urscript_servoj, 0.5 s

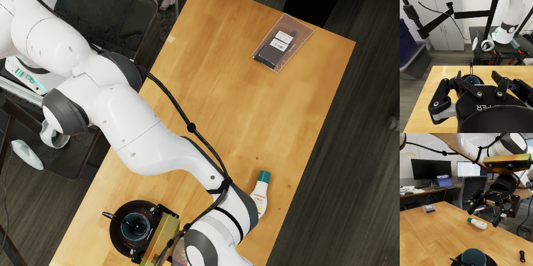R joints -13 63 -18 -47 -12 59 -33, 476 -311 255, -84 -3 -55, -3 100 0, 88. Camera 648 -285 1420, -11 22 -97, 90 44 0
servoj([-0.2349, 1.1018, -0.3182, -0.8231, -0.2029, 1.0275, -0.5753])
rq_move(0)

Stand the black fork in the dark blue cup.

halt
